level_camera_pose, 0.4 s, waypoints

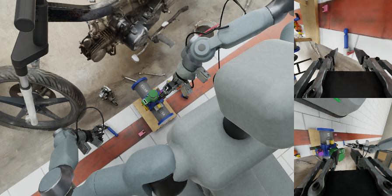R 68 1035 270, -49 76 -43, -57 -65 -51, 40. L -236 1325 153, 46 85 27, -57 51 -64, 51. Camera 1376, 0 97 25, 100 0 0
R517759318451576457443435449040 L441831288546585527443551436051

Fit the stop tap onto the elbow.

R520762315449574456418443500040 L441831288546585527444551435050
